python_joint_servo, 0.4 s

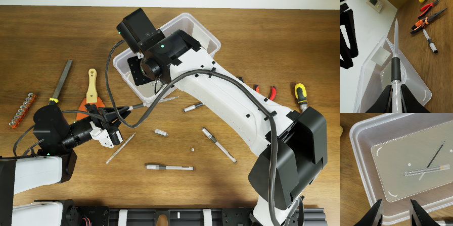R joints 41 111 99 -50 9 18, 378 50 186, 45 19 -87, 37 -93 -2, 27. L joints 0 85 9 59 57 63, 275 110 141, 52 -84 -15, -62 -26 -74, 9. Camera 39 -1 747, 36 -1 -93, 1 -100 1
right.servo_j([0.716, 1.939, 1.731, -0.870, 0.155, 0.311])
right.gripper.move(0.027)
left.servo_j([-0.007, 1.492, 0.155, 1.033, 1.000, 1.105])
left.gripper.move(0.009)

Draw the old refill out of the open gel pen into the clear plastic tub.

right.servo_j([0.661, 1.908, 1.753, -1.013, -0.233, -0.352])
right.gripper.move(0.028)
left.gripper.move(0.000)
